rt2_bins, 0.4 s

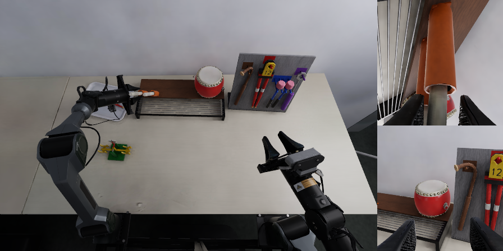R 230 -232 313, 94 30 -14, 31 -95 0, 44. L 519 246 142, 58 -58 -56, 79 24 56, 26. Camera 0 0 850, 45 3 -89, 2 -100 -2

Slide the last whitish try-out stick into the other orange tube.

0 128 128 128 128 128 128 138 92 139 153 134 126 125 183
